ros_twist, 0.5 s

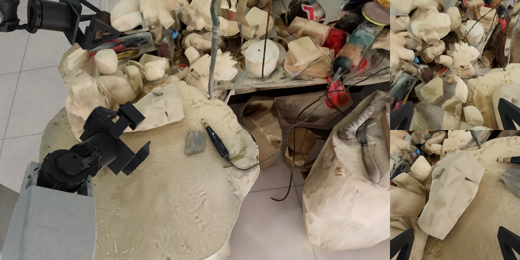R 373 18 116, 61 49 -62, 24 -86 -44, 89. L 449 244 206, 79 0 -61, 1 -100 1, 89. Camera 376 -361 657, 18 48 -86, 84 -52 -12

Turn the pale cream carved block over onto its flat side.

right_twist: {linear: {x: 0.032, y: 0.071, z: -0.035}, angular: {x: -0.13, y: 0.52, z: 0.13}}
right_gripper: {position: 0.089}
left_twist: {linear: {x: 0.000, y: 0.000, z: 0.000}, angular: {x: 0.00, y: 0.00, z: 0.00}}
left_gripper: {position: 0.089}
